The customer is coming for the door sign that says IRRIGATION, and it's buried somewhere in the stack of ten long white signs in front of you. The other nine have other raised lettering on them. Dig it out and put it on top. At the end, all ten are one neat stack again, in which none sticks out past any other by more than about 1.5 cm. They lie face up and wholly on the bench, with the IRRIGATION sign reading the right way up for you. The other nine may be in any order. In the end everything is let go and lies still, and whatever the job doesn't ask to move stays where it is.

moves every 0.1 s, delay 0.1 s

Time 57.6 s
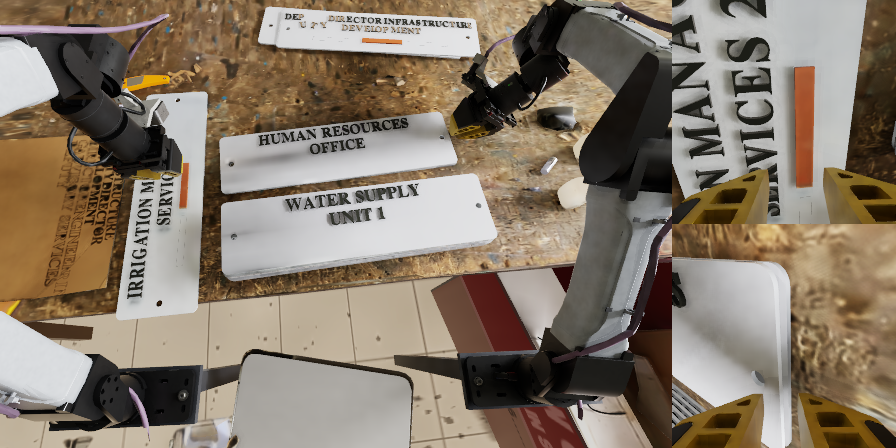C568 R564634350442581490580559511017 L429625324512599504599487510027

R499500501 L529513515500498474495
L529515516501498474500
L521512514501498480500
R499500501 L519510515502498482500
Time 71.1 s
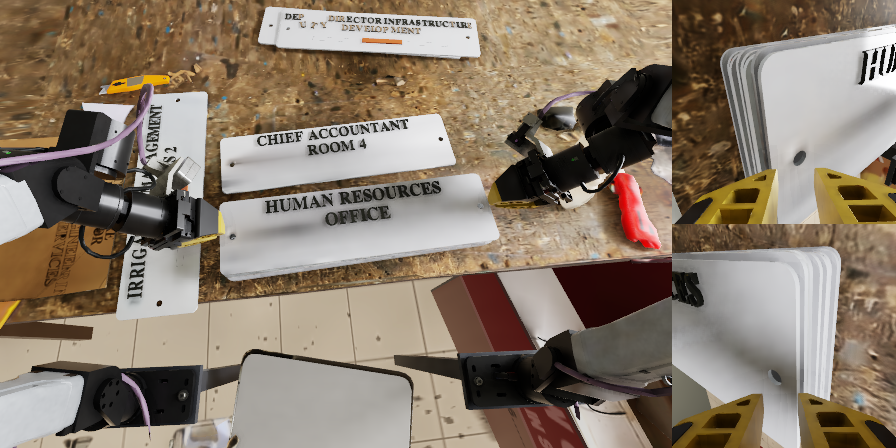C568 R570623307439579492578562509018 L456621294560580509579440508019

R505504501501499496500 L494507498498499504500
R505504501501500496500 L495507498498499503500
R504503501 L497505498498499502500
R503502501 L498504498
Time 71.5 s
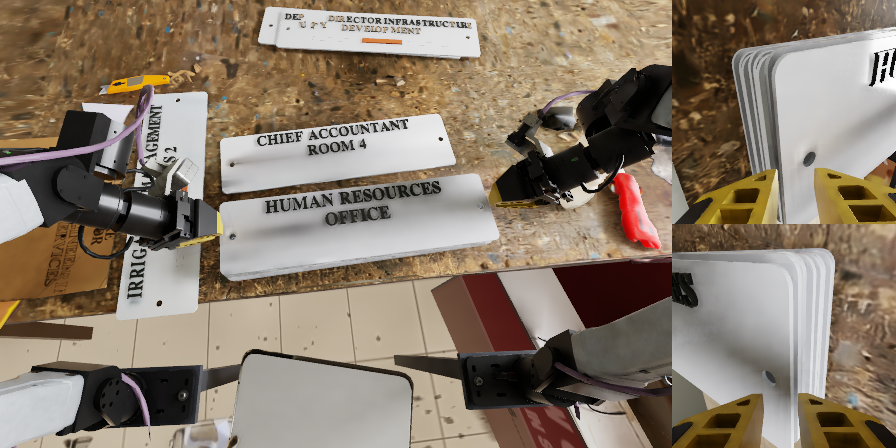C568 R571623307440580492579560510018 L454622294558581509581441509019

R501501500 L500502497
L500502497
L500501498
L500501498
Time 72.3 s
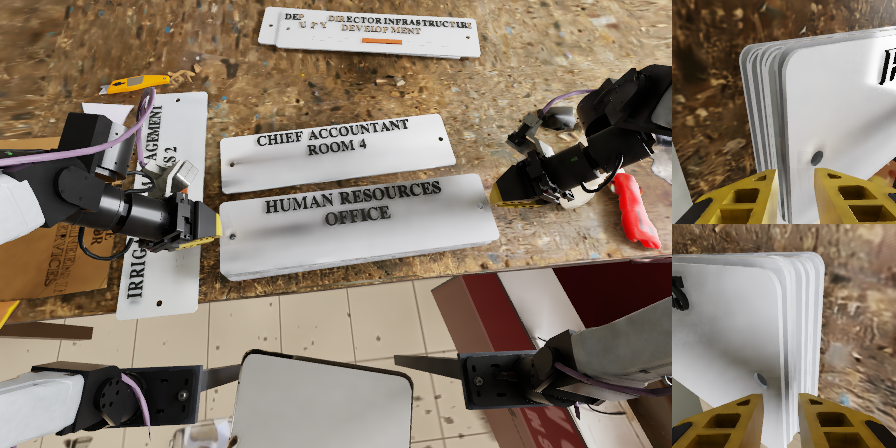C568 R572624307442581492581558510018 L454623294557582508581442510019

hold
hold
R497493506500499499500 L499493508500500502500
R495487514500499496500 L498487515499500504500
R493486529501499492500 L496486529499500508500
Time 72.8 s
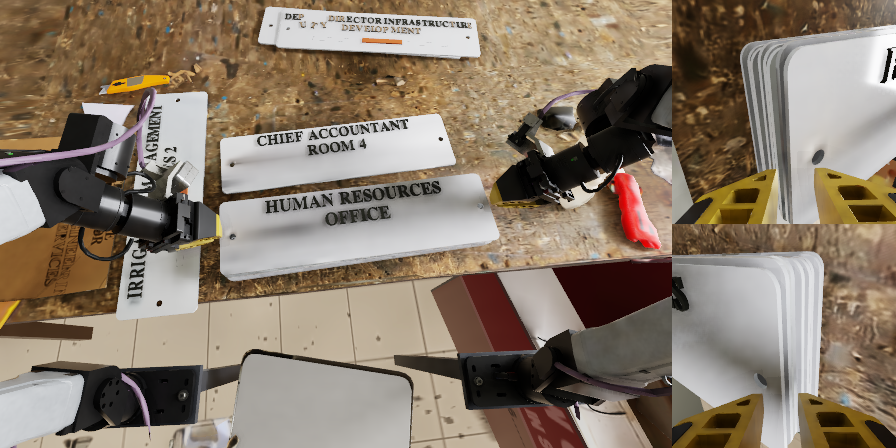C568 R572623308442581492581558509018 L454622294557582507581443511019

R490489540501499489500 L494488540500499512500
R492498530499500491500 L494494531499499511500
R493504529497501490507 L493498529498499512507
R494505532497501488507 L491499530497499513507
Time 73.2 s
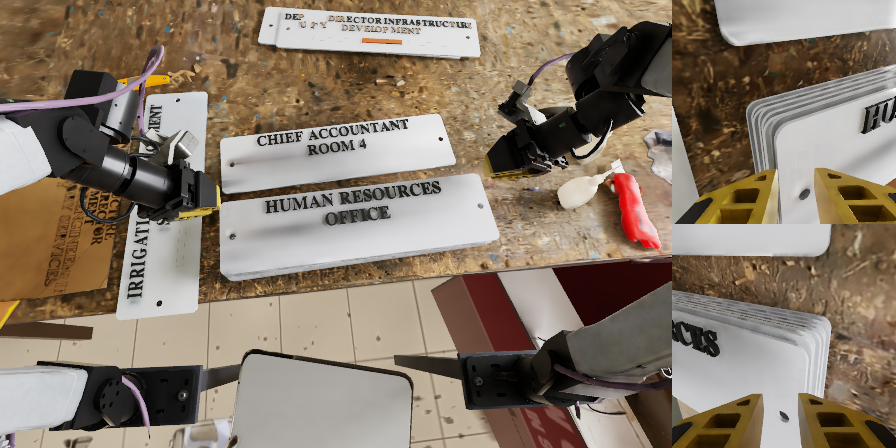C568 R569619318450586495585551513019 L453619305550587507586450511020

R493503538499501488500 L492498533498499513500
R492503541500500487500 L491498537499499514500
R493503539500501486500 L491498536498499514500
R494504539499501486500 L491498536498499514500
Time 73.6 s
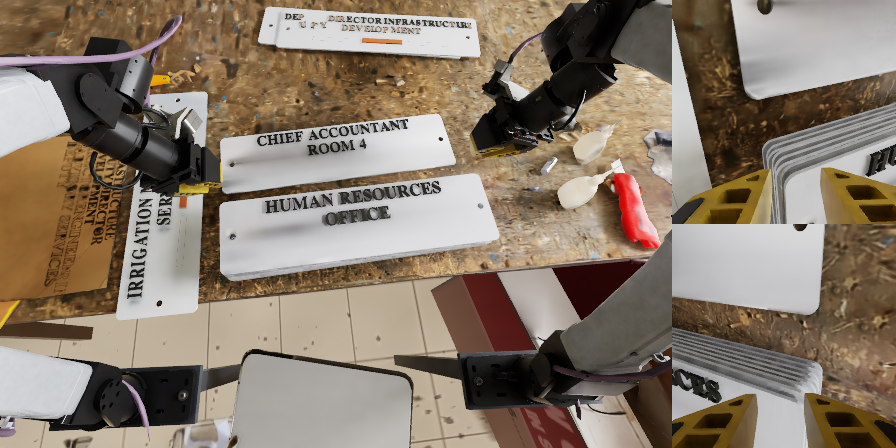C568 R566619331459591496590541514024 L451619316539592506591460513025

R492507539499501485507 L490501537498499515507
R493510539499501485507 L490504535497499516507
R494511533498501486500 L490505531497499514500
R497520522498501489500 L492513522497499512500
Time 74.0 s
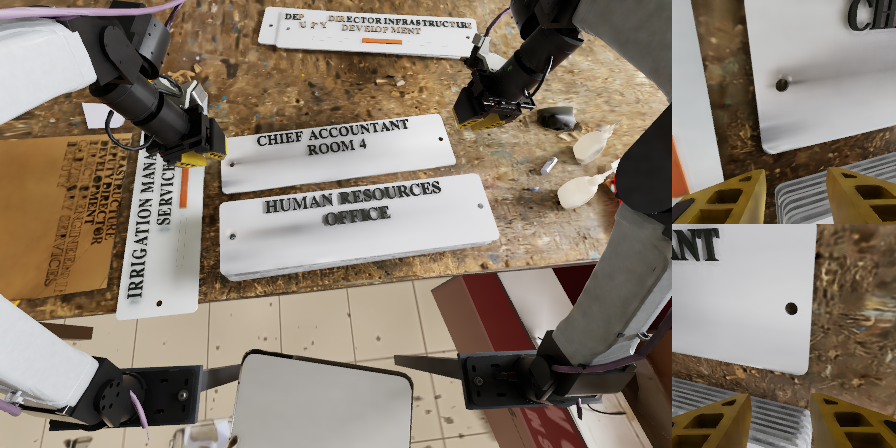C568 R562620345471596498595528516030 L449620329528596505595472514031

R500525512497501491500 L493519511497499509500
R502528507497501493500 L495521507498499507500
R501526509499500495500 L497519507499499505500
R499523509501500497500 L498516508501499504500
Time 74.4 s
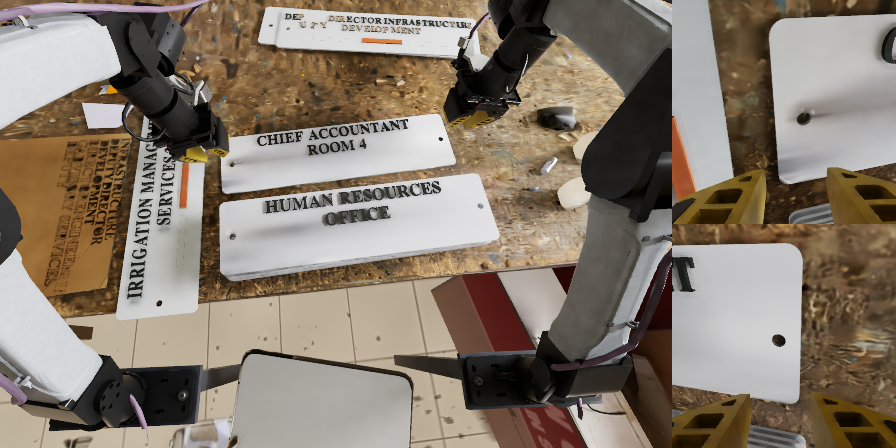C568 R562625348479598495597522514030 L448625333520598502597480515032

R498519509 L499514507502500503500
R498519506 L500514505
R498519504 L500514504
R498519504 L500515503
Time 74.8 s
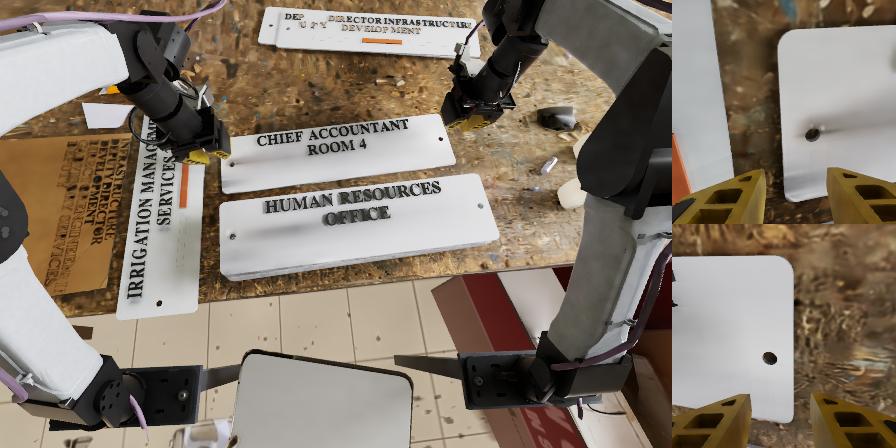C568 R562629349480598497597521514030 L447628334519598502597481515032

R498519504 L500515503
R498519504 L500514503
R498517503 L500510503
R498515502 L500507503
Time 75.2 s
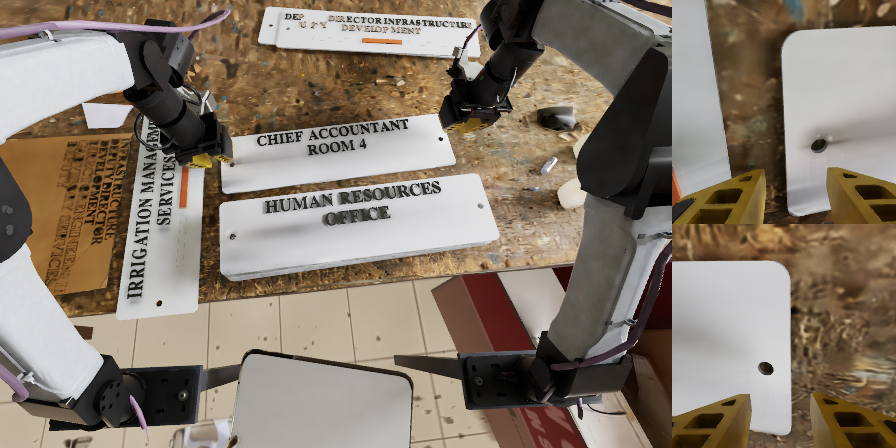C568 R562631350480598498597521514030 L447631334519598502597481515032

R498513502 L500505503
R498512501 L500505502
R498513501 L500505502
R498513501 L500504501
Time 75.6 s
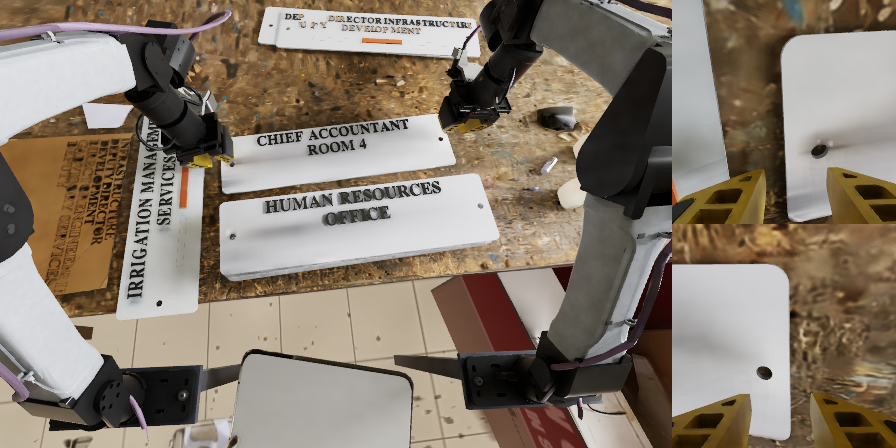C568 R562632350480598498597520514030 L447632334519598503597481515032

R499511501 L500503501
R500507500
hold
hold
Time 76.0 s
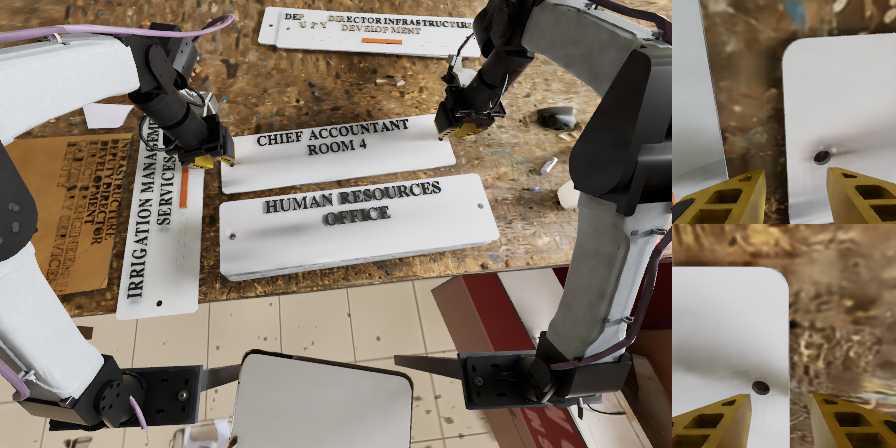C568 R561635350481598496597520515030 L447633334518598503597482515032

R500498501
R500498501
hold
R500498500
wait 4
R501500500500500500491 L499501500500500500491
R502502500500500500491 L498503500500500500491
R501503500500500500494 L499505500500500500494
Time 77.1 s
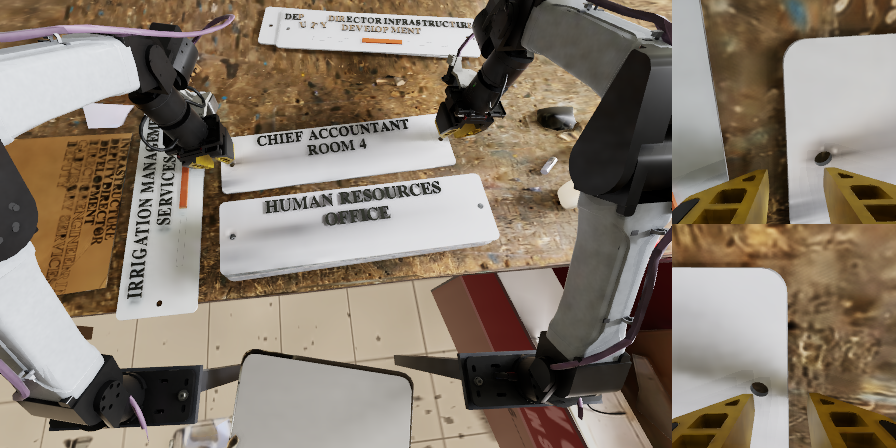C568 R561635350481598496597519515025 L447633334518598503597482515026

R500505500 L501506500
R500506500 L501507499
R499508499 L501507499
R499509499 L500507498
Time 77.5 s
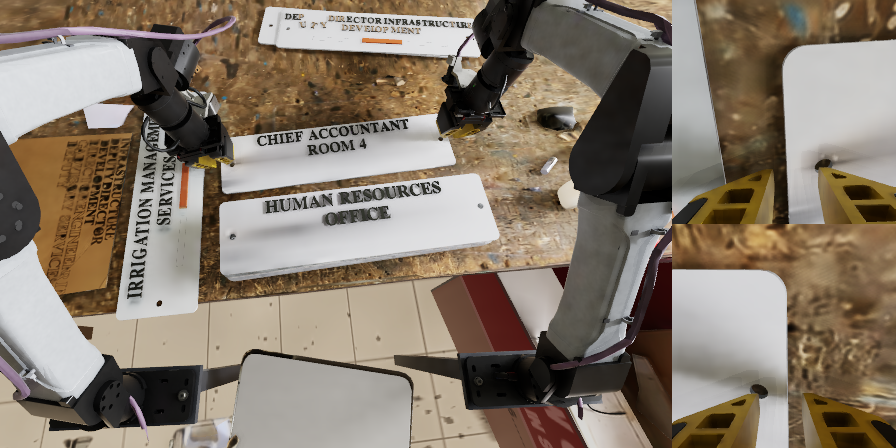C568 R561635350481598497597519515022 L448634335518598503597482515023

R499509499 L500507498
R499507500 L500506498
R499506500 L500504498
R499506499 L500503498
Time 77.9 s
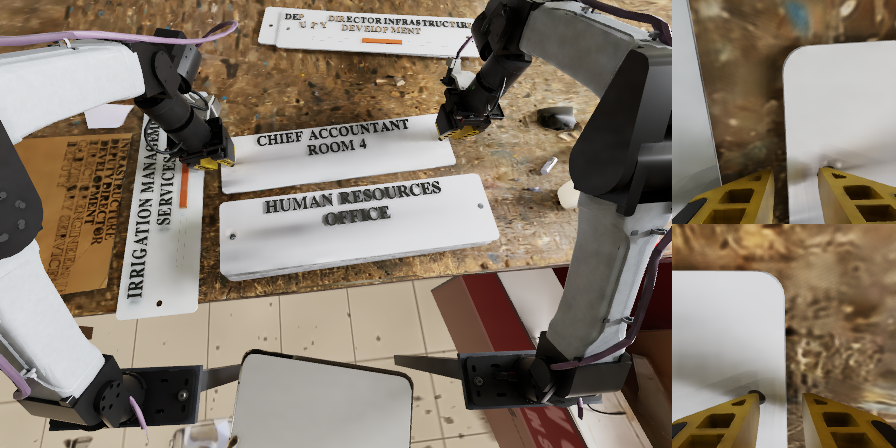C568 R561636350481598497597519515022 L448635335518598503597482515023

R499506498 L499502498
R500506498 L499502498
R500505499 L500502498
R499503499 L500502498
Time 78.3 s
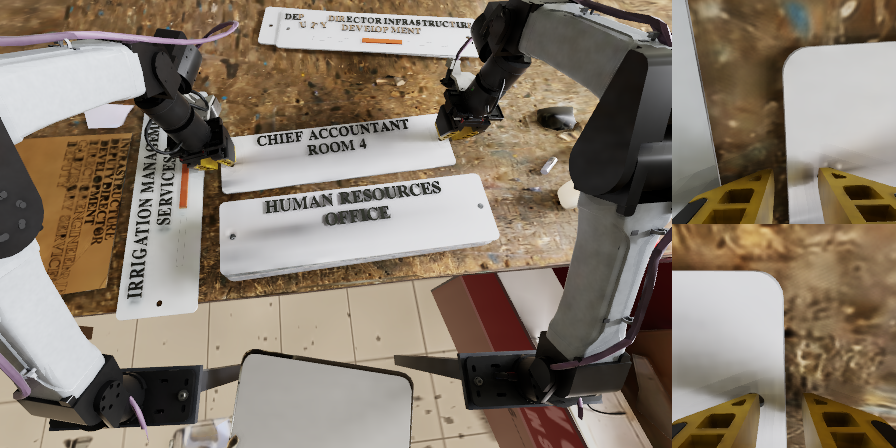C568 R561637350481598497597519515022 L448635335518598503597482515023

R499503499 L499502498
R500503499 L499502498
R499503499 L500502498
R499503499 L500502498
R499503499 L500502498
R500503499 L500502498
R500503499 L499502498
R500503499 L500502498
R500503499 L500502498
R499502499 L500501498
R499501499
R496501499 L503501499
R494501498 L505501499
R491501498 L508501499
R489501498 L509501500
R488501497 L511501500
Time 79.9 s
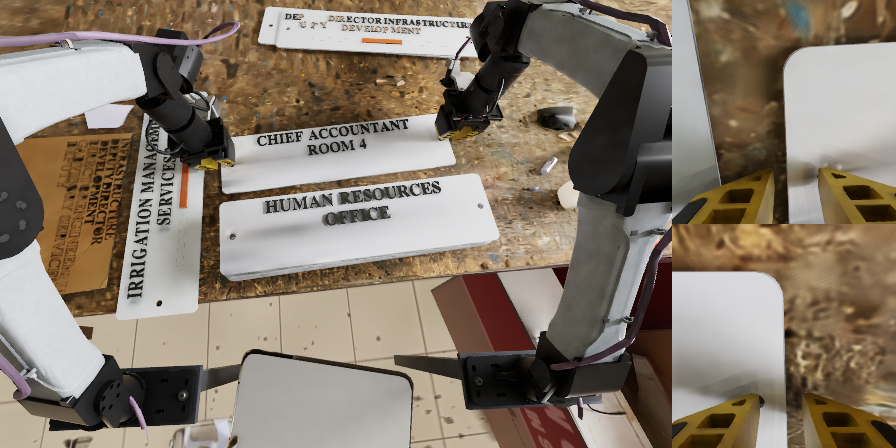C568 R561637350482598497597518514022 L448635335516599504597483515023

R488501497 L512501500
R488501496 L511500501
R488501496 L511500502
R489501496 L510500502
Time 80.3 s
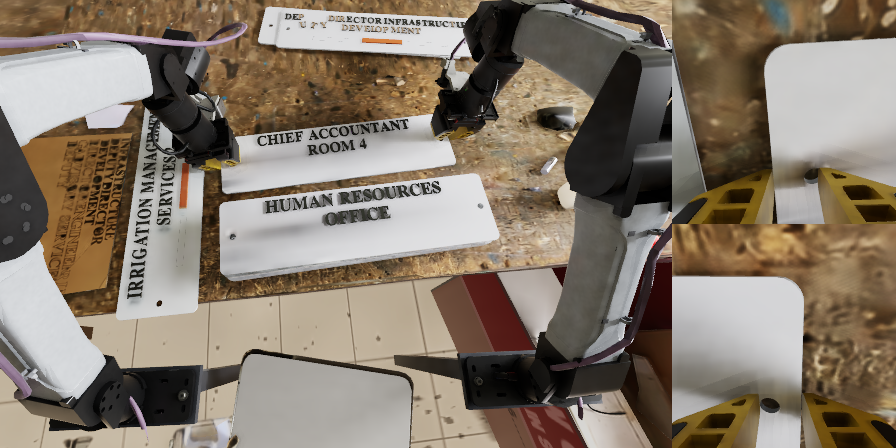C568 R559637350483599498597517514022 L450635335516599504598484515023

R489501496 L510500502
R489501496498499502500 L510500502499500497500
R489501496498499503500 L510500502499501497500
R489501496498499503500 L510500502499501497500
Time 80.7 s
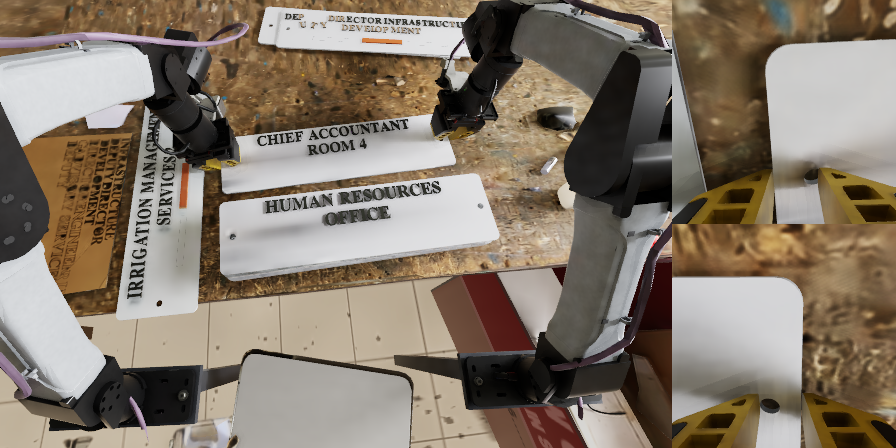C568 R559637350484599498598516514022 L450635335515599504598485516023

R489501496498499503500 L510500501499501497500
R489501496498499503500 L510500501500501497500
R489500496498499503500 L510500500500501497500
R489501496498499503500 L509500500500501497500
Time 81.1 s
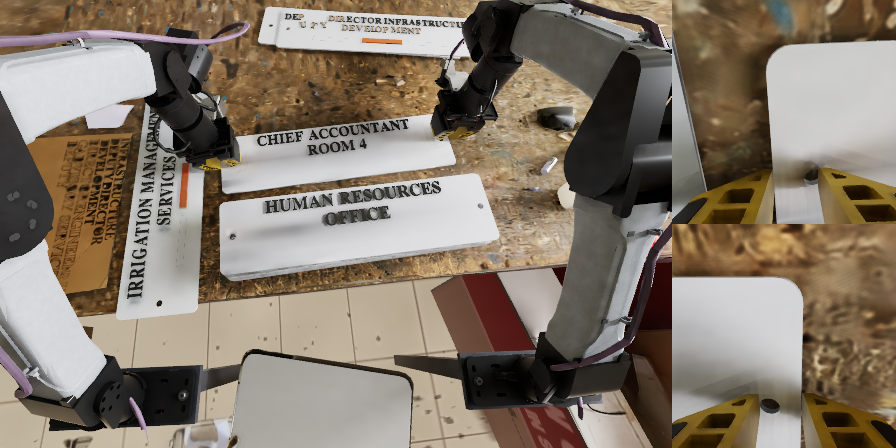C568 R559637350484599498598516514022 L450635335514599502598486516023

R489501496498499503500 L509500500500501496500
R489501496498499503500 L509500500500501496500
R489501496498499503500 L509500500500501496500
R489501496498499503500 L509500500500501496500
R489500496498499503500 L509500500500501496500
R489501496498499503500 L509500500500501496500
R489501496498499503500 L509500500500501496500
R488501496498499503500 L510501501500501496500
R486501496498499503500 L512501501500501496500
R485500497498499503500 L512499502500501496500
R485498497498499503500 L513497503500501496500
R485494498498499504500 L513494503500502496500
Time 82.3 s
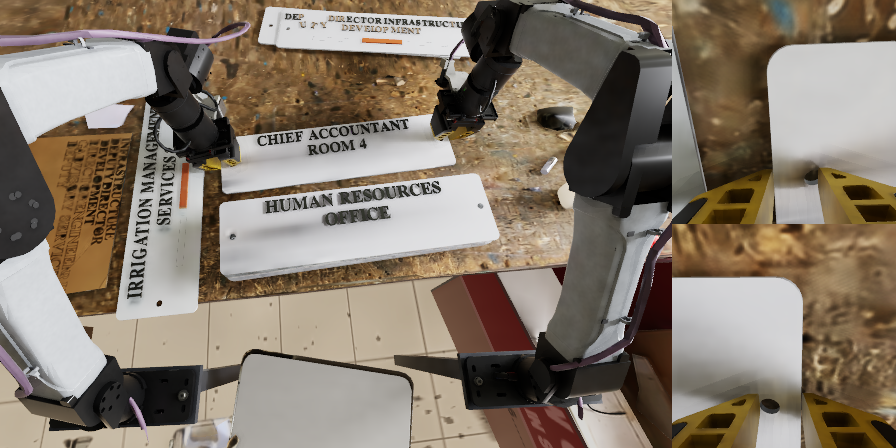C568 R559637350485599498598515514022 L450635335514599502598486517023

R485492498498499504500 L513491503501502496500
R484487498498498504500 L512487504502502496500
R484484498499498505500 L512483504502502495500
R484479498499498505500 L510479505503501495500
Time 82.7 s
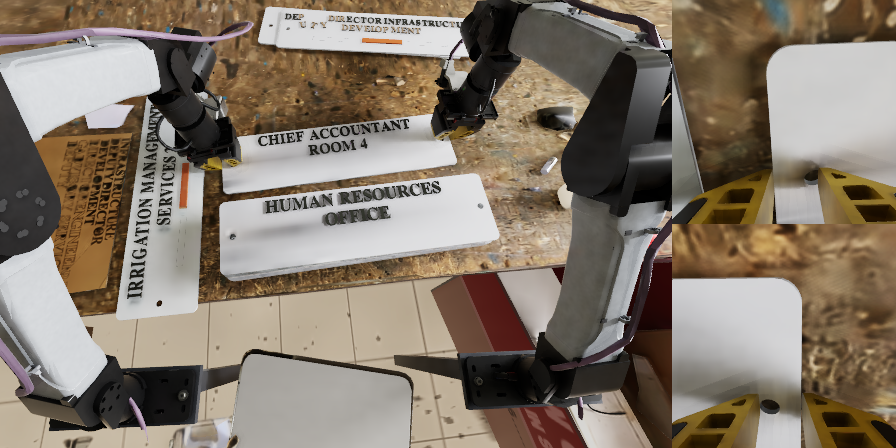C568 R560637351487599497598514514022 L450636335513599500598487517023

R485474499499498506500 L508474507504501495500
R484474499500498506500 L507475508504501495500
R484477499500498507500 L507476508505501495500
R484482497500498507500 L507479507505501495500
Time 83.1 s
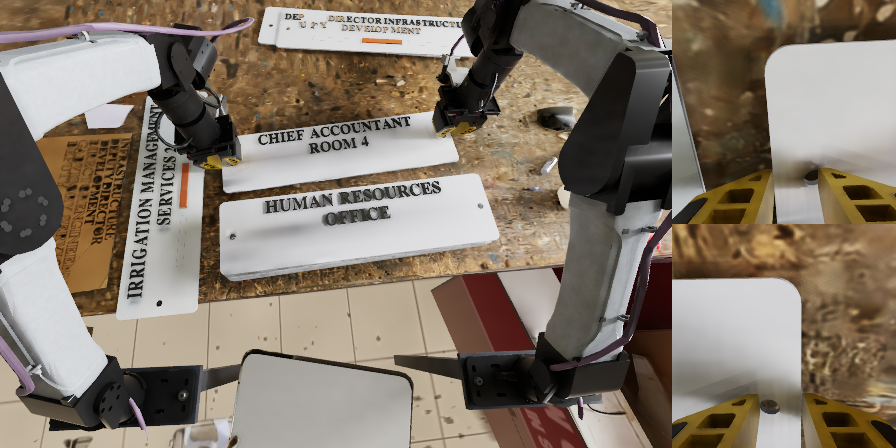C568 R560635351487599497598513513022 L451634335513599499598488517023

R484482498500498507500 L507481507505501495500
R483482499501499507500 L507481507505501495500
R483482499501499507500 L507481508505501495500
R484483500501498507500 L507482508505501495500
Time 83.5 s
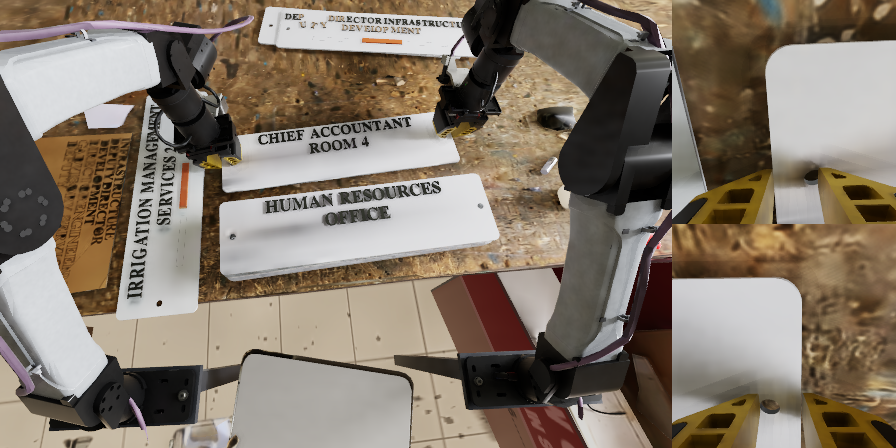C568 R560635350487599495598513513022 L451633335513599498598488517023

R484485500501499507500 L507484507505501495500
R484488500501499506500 L506486506505501495500
R485492498500499506500 L506488505504501495500
R486493497500499506500 L507492504503501496500
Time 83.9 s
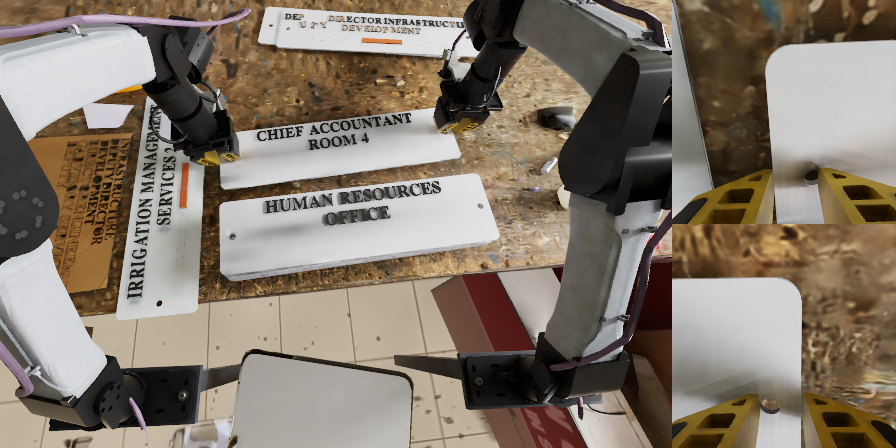C568 R560632351487599496598514513022 L450631335513599500598487517023

R487494498500499505500 L508497503502501496500
R489494499501499505500 L509500502501501496500
R489494499501499504500 L509500502501501496500
R489494499501499504500 L509500502501501496500
R489494499501499504500 L509500502501501496500
R489494499501499504500 L509500502501501496500
R489494499501499504500 L509500502501501496500
R489494499501499504500 L509500502501501496500
R489494499501499504500 L509500502501501496500
R489494499501499504500 L509500502501501497500
R489494499501499504500 L509500502501501496500
R488489499501499504500 L511495502501501496500
R486485498501499504500 L512490502501501496500
R486476499502499505500 L512482503503501497500
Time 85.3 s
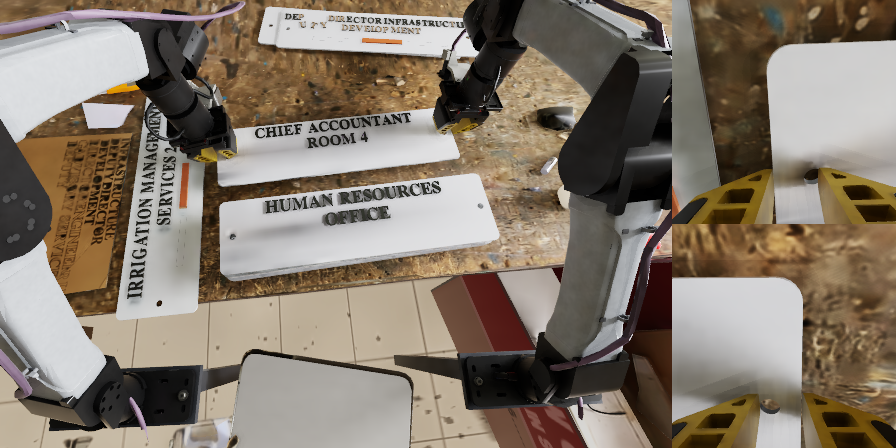C568 R559632351486599495598515513022 L450629335514599501598487517023

R486470499504499505500 L512476503504501497500
R487463495504499505500 L513469499505501497500
R488458491504499505500 L514465495504501497500
R491462478501499504500 L516471482501501497500
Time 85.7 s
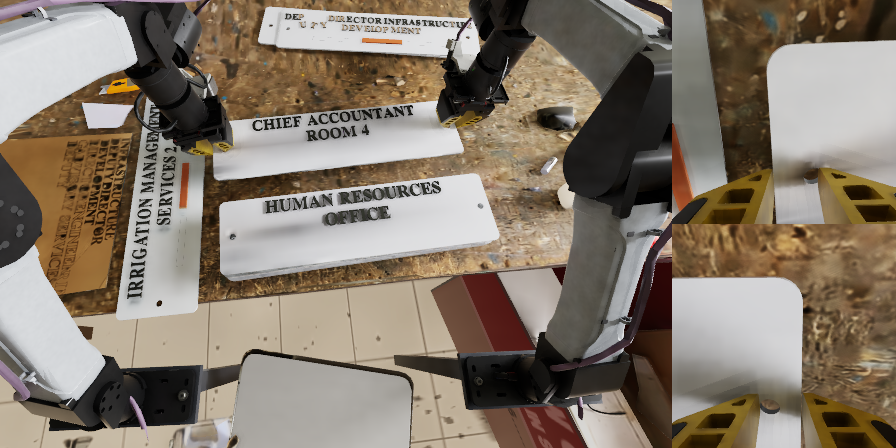C568 R559626350486599498598515514022 L450622335514599503598486517023

R494470466498499504500 L519478470498501497500
R497482454496499504500 L522491458496501497500
R498493449496499504500 L524502451496501498500
R496499463498499504500 L523508465497501498500
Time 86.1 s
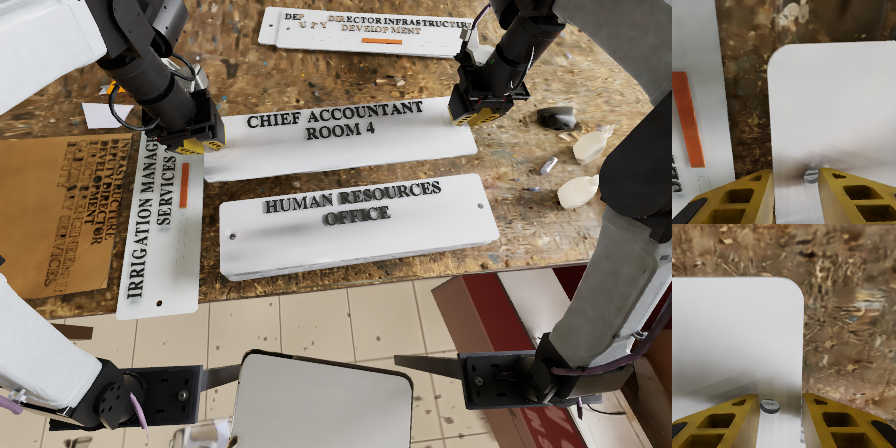C568 R560616340486599497598515514022 L451612326514599504598485516023

R496500470501499504500 L523509470499501497500
R497500472503499505500 L524508473502500496500
R497501476503499505500 L524508478502500495500
R498498473503499505500 L525505477504500495500
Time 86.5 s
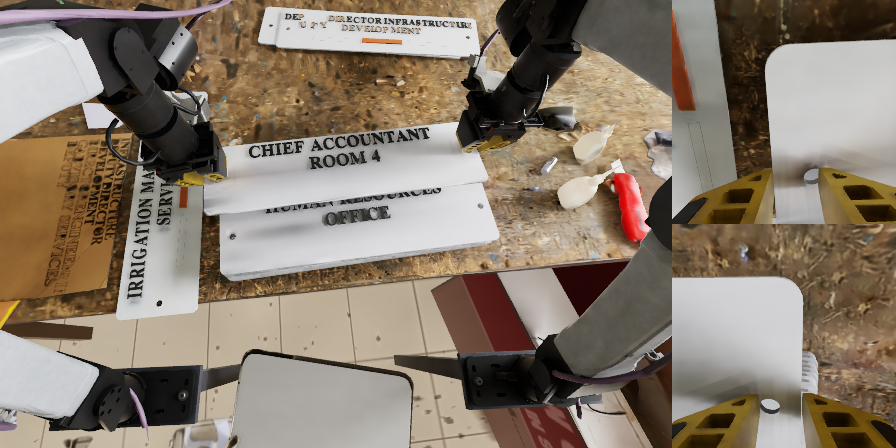C568 R562616327486599494598514513022 L453613312512599498598488516023

R498499475504499505500 L526505480505500494500
R498501476502499505500 L525507483504500494500
R498502477502499505500 L525506488505500494500
R498503481502499505500 L524507494506499494500
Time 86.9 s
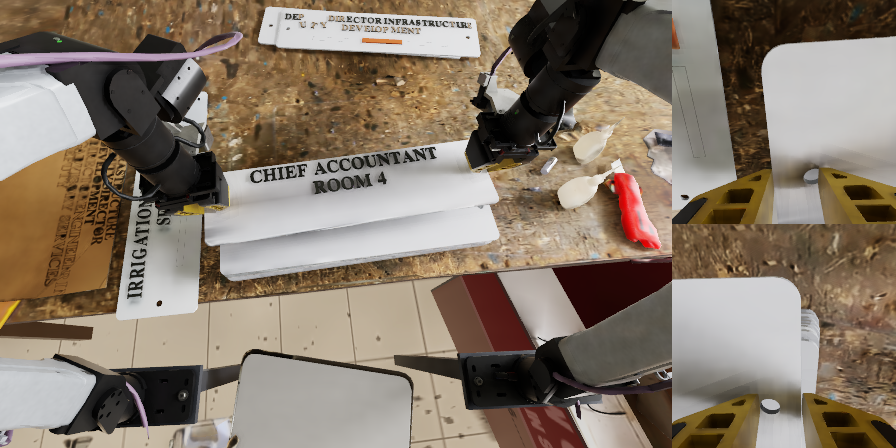C568 R564615318487599495598514513022 L455613301511599497598490516023

R497506479501499505500 L524509493506500494500
R497505482501499505500 L523507498507500493500
R496504489501500505500 L522506507508500493500
R496506492501500505500 L521508512509500492500
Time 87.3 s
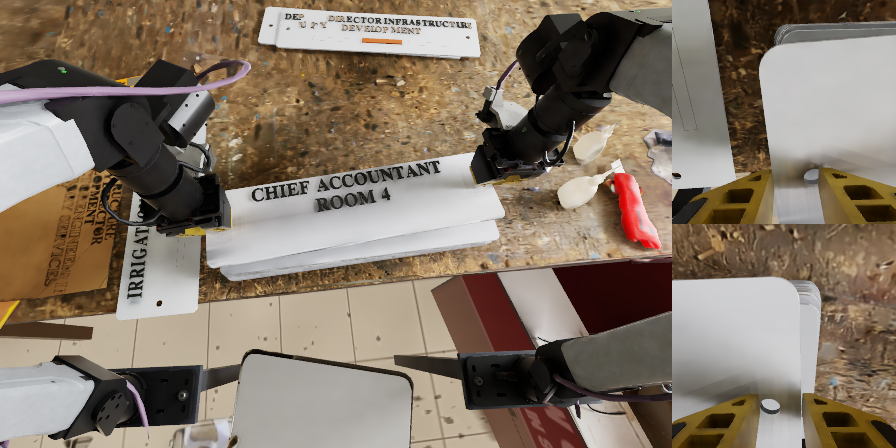C568 R565616312487599496598514514022 L456614293510599495598491516023

R497508494500500505500 L520510515509500492500
R498510493500500505500 L520511515509500492500
R498510493500500505500 L519511516509500492500
R499510492500500505500 L519511516509500492500
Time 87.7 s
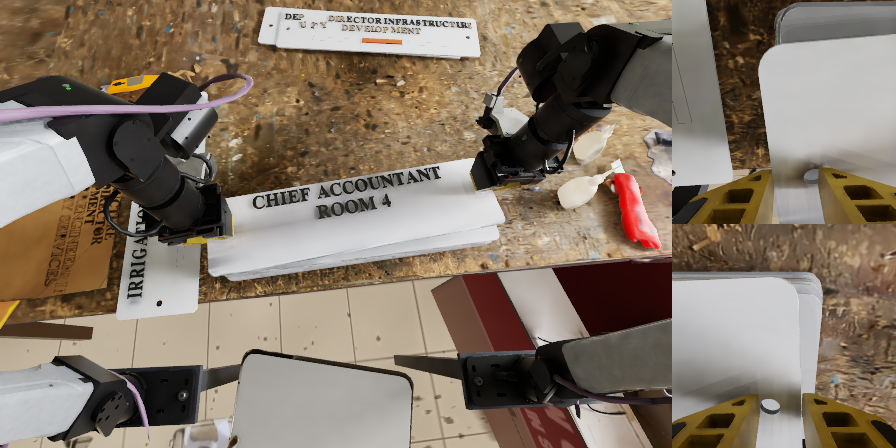C568 R565617310487599497598514514022 L457615290510599495598491516023

R499510492500500505500 L519511515509500492500
R499508494500500505500 L518508517508500492500
R498506496500500505500 L518506518508500492500
R498504498500500505500 L518504520508500493500
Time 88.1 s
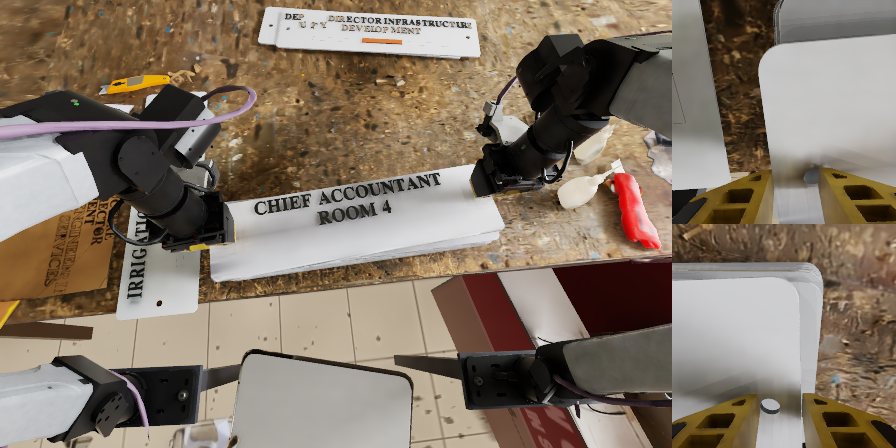C568 R566619309487599497598514514022 L457617289510599495598491516023

R497503498499500505500 L517504519508500493500
R497503497499500505500 L517504519508500493500
R497503497499500505500 L517504519508500493500
R497503497499500505500 L517504519508500493500
R497503497499500505500 L517504519508500493500
R497503497499500505500 L517504519508500493500
R497503497499500505500 L517504519508500493500
R497503497499500505500 L517504519508500493500
R497503497499500505500 L517504519508500493500
R497503497499500505500 L517504519508500493500
R497503497499500505500 L517504519508500493500
R500500500500500500500 L500500500500500500500
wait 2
L502502504
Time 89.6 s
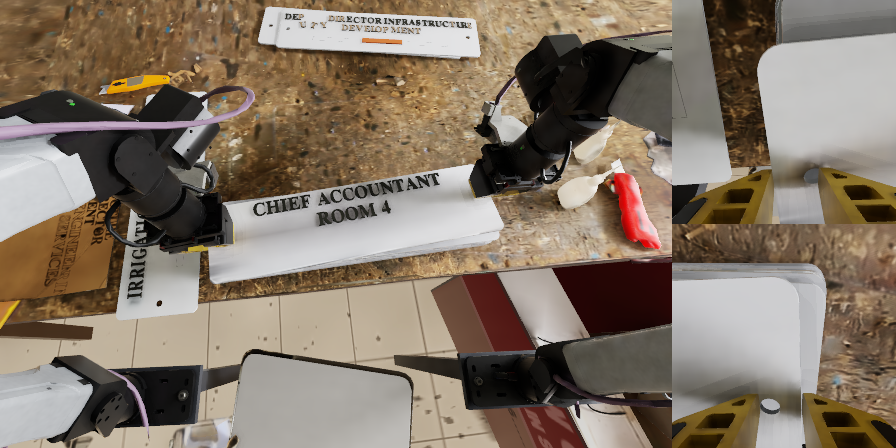C568 R565619308487599497598514515022 L457617288510599494598491516023

R503500501 L503504507
R503500501 L503504507
R503500501 L503504507
R501500500 L507504511503500499500
R499500499500502501500 L511504514504500498500
R500502498500502502500 L514505518505501497500
R501503498500503503500 L516507523507501496500
R501503497500503503500 L516506524507501495500
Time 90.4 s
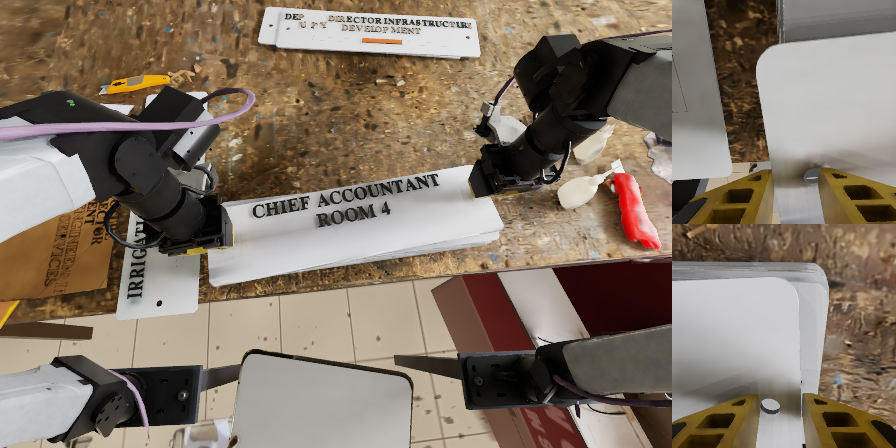C568 R565619308487599497598514516022 L457617287509599493598492516023

R502506496500503504500 L516507527509500494500
R501508495499502504500 L515508527509500494500
R501509494498502504500 L515509528510501493500
R499508495498501504500 L514509525509501494500
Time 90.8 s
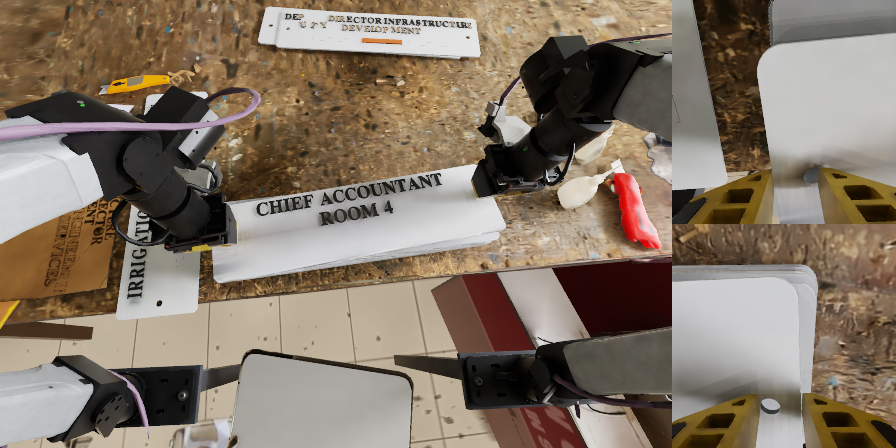C568 R567619309486599499598514514022 L458618289510599495598491516023

R498509494498501505500 L512511525509501494500
R497510493498501505500 L511513524508501494500
R497511492498501505500 L510515524508501494500
R496509493498501505500 L510513522507501494500
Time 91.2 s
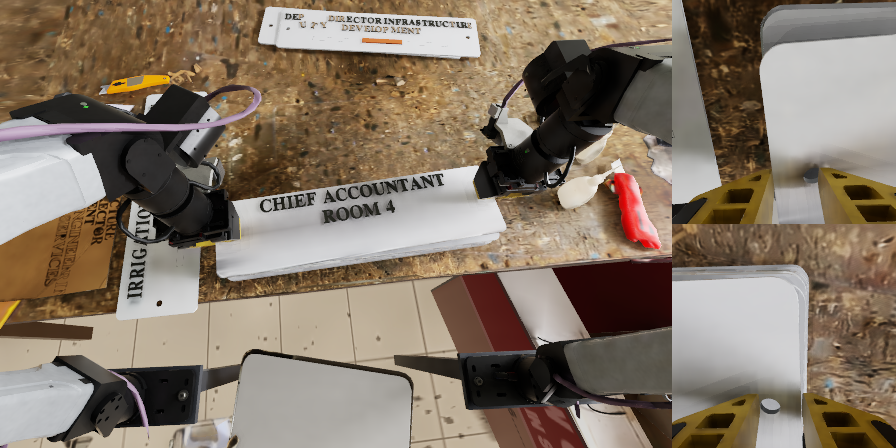C568 R568621309486599499598514512022 L459619291512599498598489515023

R495506494498500505500 L510511519506501494500
R495504495499500505500 L510509517506501495500
R495504495498500505500 L510508515505501495500
R495504495498500505500 L510508514505500495500
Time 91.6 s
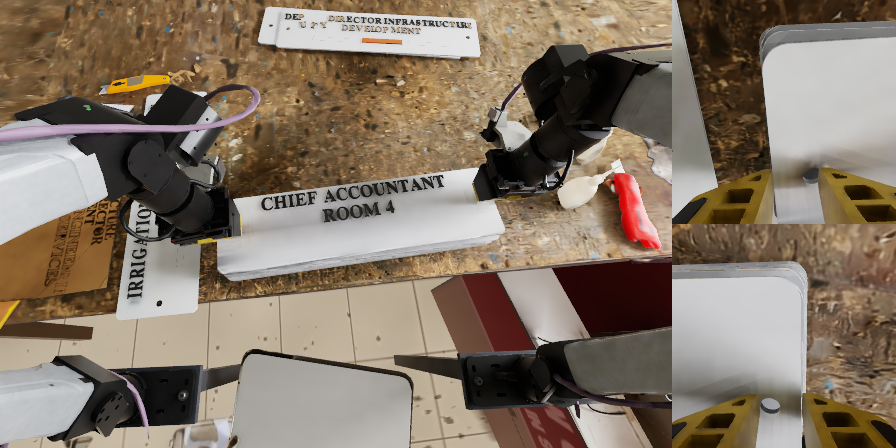C568 R568622308486599499598514512022 L458620293513599499598488515023

R495504495498500505500 L510508514504500495500
R495504495498500505500 L510507514504500495500
R495504495498500505500 L510507514504500495500
R495504495498500505500 L510507514504500495500
R495504495498500505500 L510507514504500495500
R495504495498500505500 L510507514504500495500
R495504495498500505500 L510507514504500495500
R495504495498500505500 L510507514504500495500
R495504495498500505500 L510507513504500495500
R495507495498500505500 L510510514504500495500
R494510495498500505500 L510513514504500495500
R495513495498500505500 L510515514504500495500
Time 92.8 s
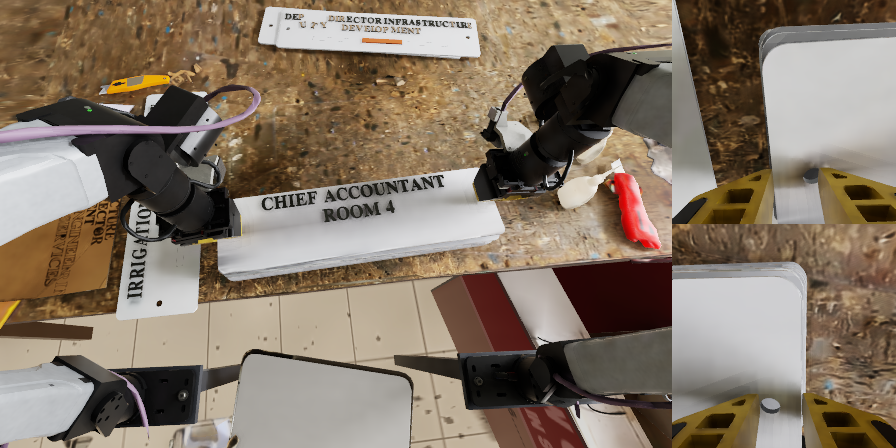C568 R568622308486599499598514512022 L459621293513599500598487515023

R495514495498500505500 L510516513504500495500
R494513495498500505500 L510515513504500495500
R495513496498500505500 L510513513504500495500
R495511495498500505500 L510512513504501495500
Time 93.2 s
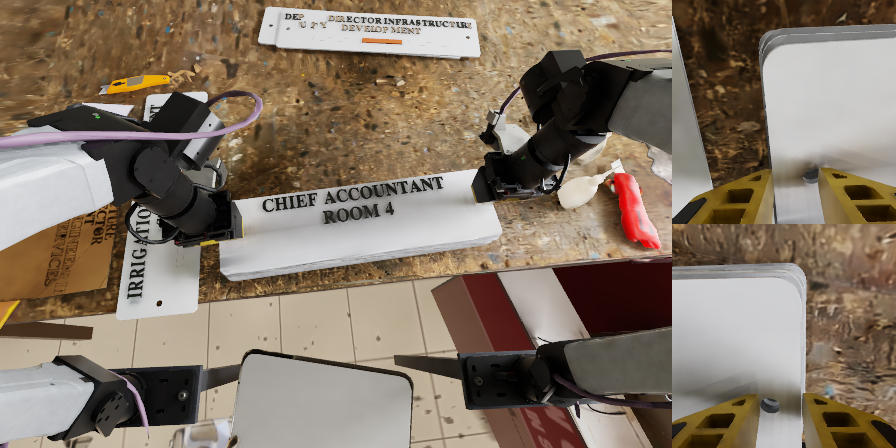C568 R568624308486599500598514512022 L459623293513599500598487515023

R495510495497500505500 L509512513504500495500
R500507496497500505500 L505510512504500495500
R504505497497500505500 L501508511504500495500
R503505497497500505500 L501508511504500496500
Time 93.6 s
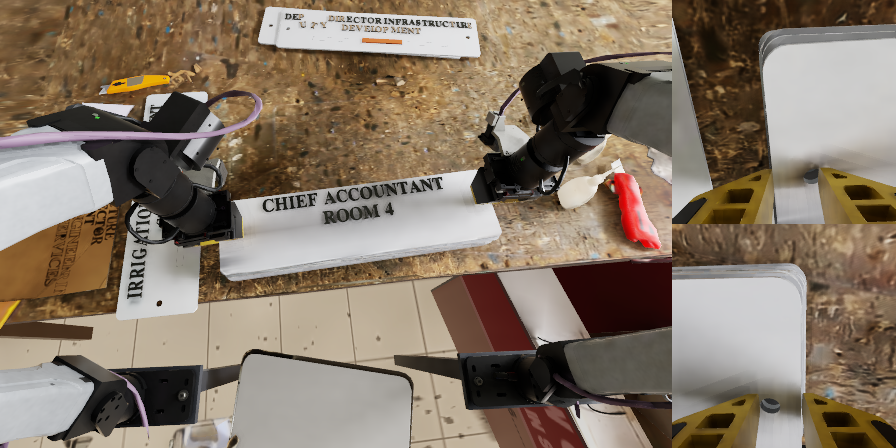C568 R568624308485599500598514512022 L458623293514599500598487515023

R506503497497500504510 L498505510504500497510
R510502497497500502510 L494503509504500498510
R512497498498500501506 L491499508504500499506
R515494499 L487497504502500502500
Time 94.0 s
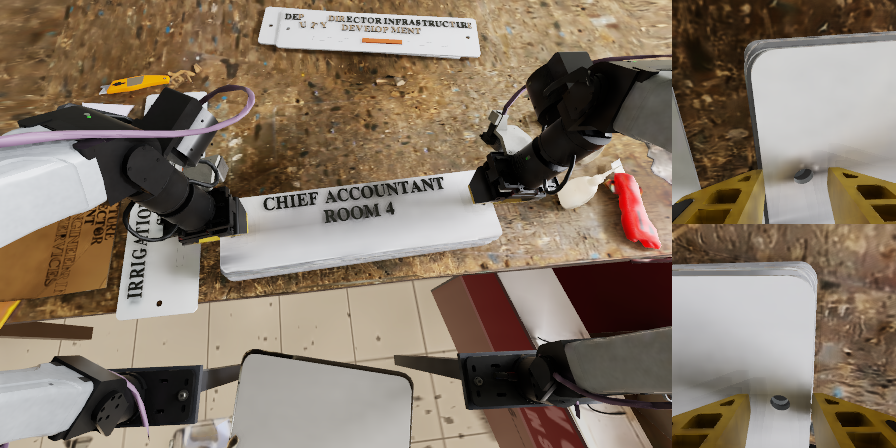C568 R567623308480598499597520512032 L460622295520598502597480514033

R514495500 L487498501501499504500
R514498500499500496500 L487500500500499505500
R514501499499500496500 L487502500499499505500
R514502500499501496500 L487503500499499506500
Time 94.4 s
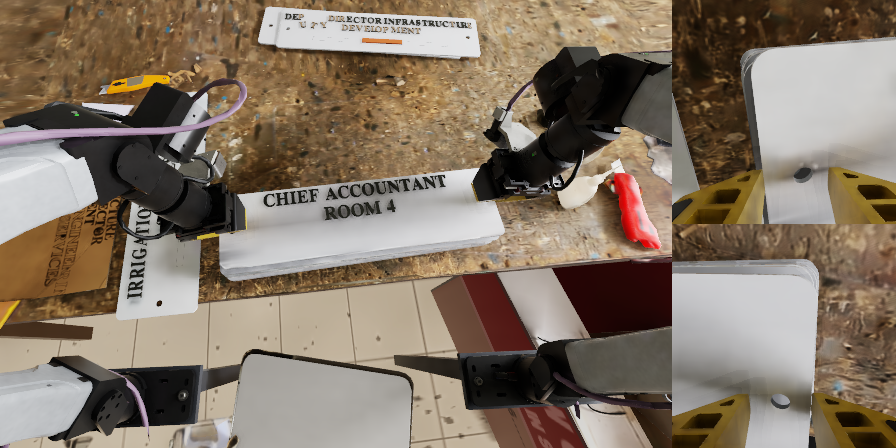C568 R567621308478598498597522513032 L460621295522597504597478512033

R514502500499501496500 L487503500500498506500
R515502501500501496500 L487503501500498506500
R514503501500501496500 L487503500500498506500
R513503501500500495500 L488503500500498506500
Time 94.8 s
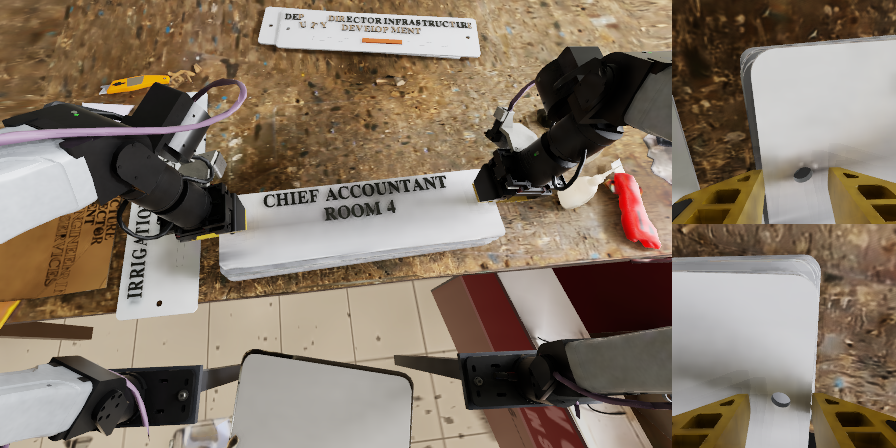C568 R567621307476597497596524513032 L460620296523597504597477512033

R514504502500501494500 L487505498499499507500
R513504502500501493500 L486506496498499507500
R511504502500501493500 L488505496498499506500
R508503502500500495500 L490505495498499505500
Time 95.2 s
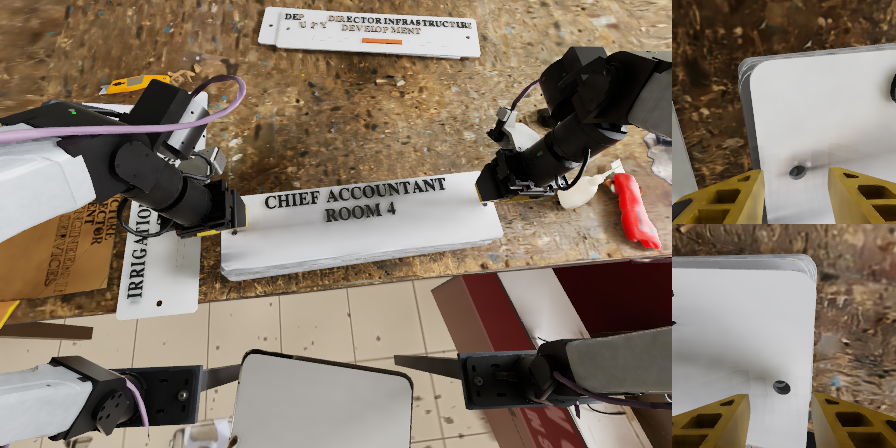C568 R569621307477597497596523513032 L460620297522597506597478512033

R506503501500500496500 L493504495498499503500
R503502501 L496503496
R501502501 L498503496
L499503497
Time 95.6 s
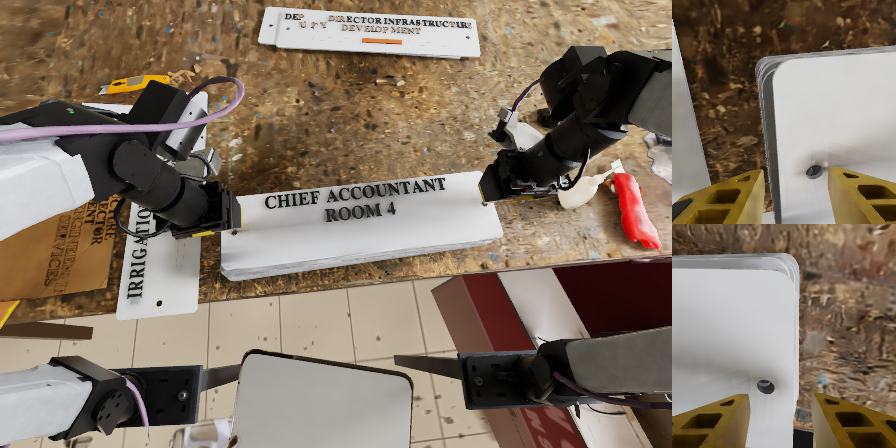C568 R570621307481598497597519513032 L458620296519598505597481513033

L500503497
L500502498
hold
hold
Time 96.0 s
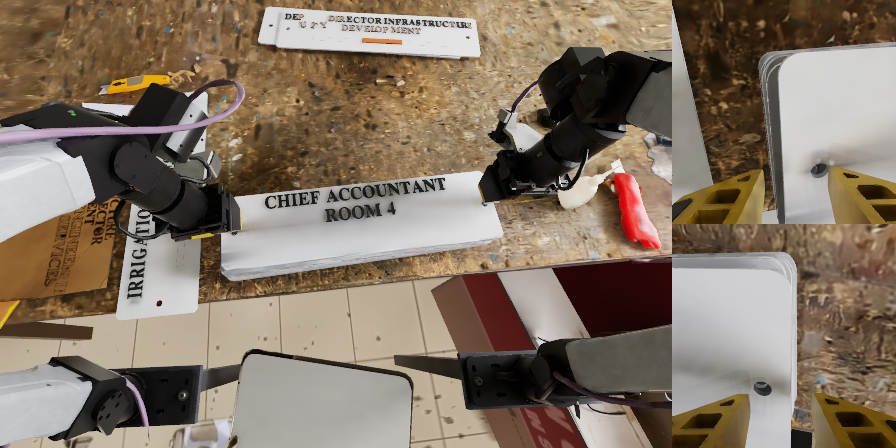C568 R571622307482598496597519513032 L457621296518598504597481513033

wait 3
R501495499 L494496505500500501500
R502490499 L487491510499500502500
R505483498 L476490519499501504500
R508478495 L471490526499502505500
